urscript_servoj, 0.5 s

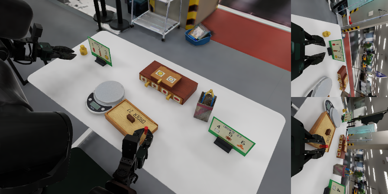R joints 41 -21 3 -117 -11 -3 9, 349 -189 58, 88 35 -31, 37 -93 0, 14. L joints 34 49 17 -114 44 17 -11, 445 383 106, 84 -27 -47, -31 -95 0, 29. Camera 5 -475 805, 50 41 -76, 64 -77 0
servoj([0.7165, -0.3588, 0.0447, -2.0375, -0.1910, -0.0554, 0.1543]) # right
rq_move(216) # right
servoj([0.5972, 0.8574, 0.3053, -1.9826, 0.7739, 0.2943, -0.1945]) # left
rq_move(176) # left

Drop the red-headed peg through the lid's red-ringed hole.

servoj([0.7041, -0.3812, 0.0659, -2.0103, -0.1984, -0.0748, 0.1336]) # right
rq_move(153) # right
rq_move(174) # left
